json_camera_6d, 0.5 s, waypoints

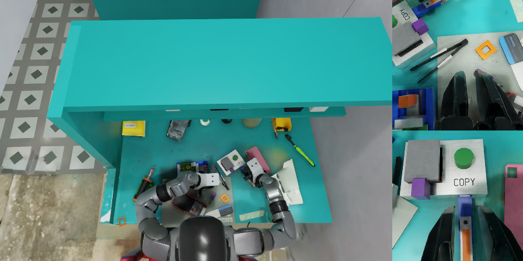R 223 175 1163, -38 -22 90, 84 -49 23, 21. L 69 226 1079, 62 30 72, -3 93 -36, 10. Camera 1188, 1 -39 -92
{"right": {"position": [0.223, 0.175, 1.163], "rotation": [-0.389, -0.841, -0.376, 0.838, -0.493, 0.234], "gripper": 0.021}, "left": {"position": [0.069, 0.226, 1.079], "rotation": [0.784, -0.202, -0.587, -0.032, 0.931, -0.363], "gripper": 0.010}}

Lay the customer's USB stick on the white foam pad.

{"right": {"position": [0.264, 0.229, 1.140], "rotation": [-0.256, -0.731, -0.632, 0.832, -0.500, 0.241], "gripper": 0.026}, "left": {"position": [0.069, 0.225, 1.079], "rotation": [0.784, -0.202, -0.587, -0.031, 0.932, -0.362], "gripper": 0.010}}
